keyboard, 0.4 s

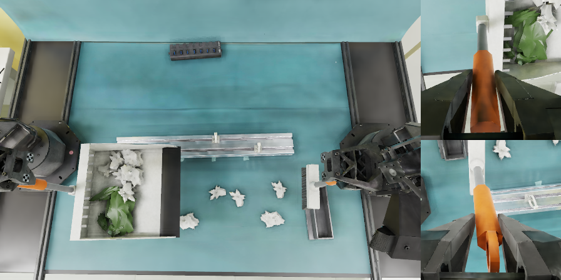R 238 497 73, -9 100 1, -99 -9 7, 19. L -329 472 66, 18 98 -2, 98 -18 2, 19. Camera 786, -1 96 27, 100 1 0

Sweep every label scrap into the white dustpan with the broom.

R> x19 L> a36 f34 s19 x19
